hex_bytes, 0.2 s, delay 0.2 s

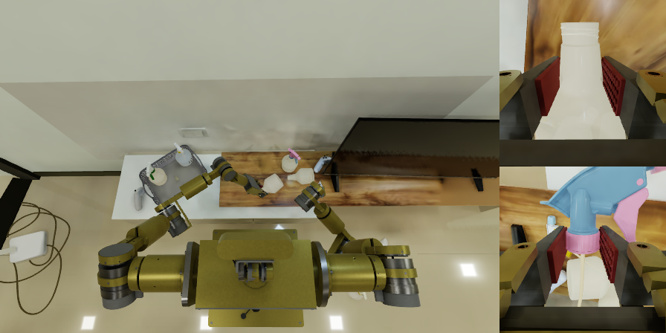R 292 1276 376, 15 97 20, -98 17 -7, 30. L 51 1349 431, 47 88 7, -43 16 89, 36. Camera 1410, -2 92 39, 100 2 0

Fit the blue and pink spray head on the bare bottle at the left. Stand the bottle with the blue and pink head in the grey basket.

800800800800800800FFF7E97C18088387E47C5FFF
